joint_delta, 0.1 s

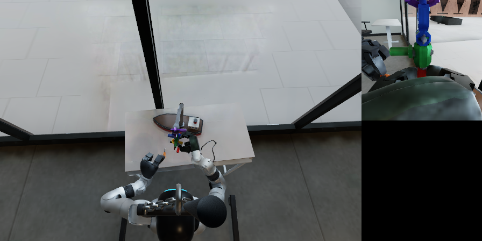R joints -36 -24 13 -33 52 72 -45, 319 -6 228, 25 96 -12, 97 -25 2, 12, tips -28 77 130, -23 90 127, -57 44 58. L joints -19 60 -65 -28 31 30 78, 249 68 185, 63 -70 -33, 22 -25 94, 10, tips 21 70 119, 21 82 123, 50 34 46. Camera 26 -8 1100, 42 -2 -91, -2 -100 1

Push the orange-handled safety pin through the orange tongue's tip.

R500500500500500500500488t500500500i500500500 L500454516522519428569490t500500500i500500500
